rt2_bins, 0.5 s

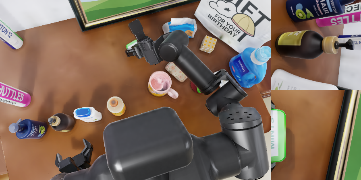R 490 -100 42, 51 16 -85, 29 -96 0, 85. L 130 269 100, 84 22 -50, 25 -97 0, 107. Camera 85 14 1060, 20 -5 -98, -26 -97 0

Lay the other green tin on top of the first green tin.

0 82 65 140 127 128 53 150 128 128 128 128 128 128 0
